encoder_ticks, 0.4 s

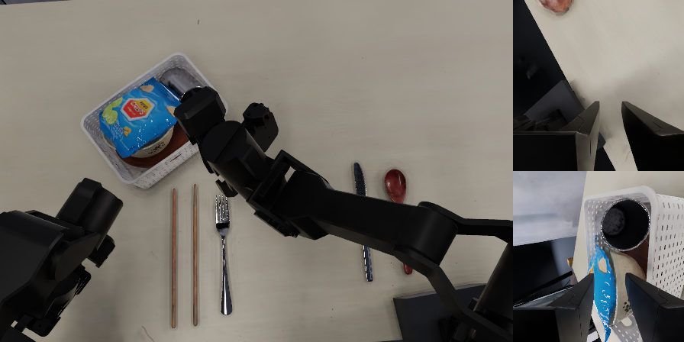R joints 46 113 57 26 13 100, 381 48 134, 74 46 -49, -44 -22 -87, 26. L joints -29 79 56 -85 -19 -82, 156 276 145, -10 43 -90, 75 -57 -35, 19. Camera 122 -5 769, 26 -4 -96, -17 -99 0
2575,3330,2693,2344,2194,3185,26,1715,2949,2689,1078,1832,1116,19

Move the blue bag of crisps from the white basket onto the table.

2569,3358,2723,2342,2187,3180,26,1715,2949,2689,1078,1832,1116,19
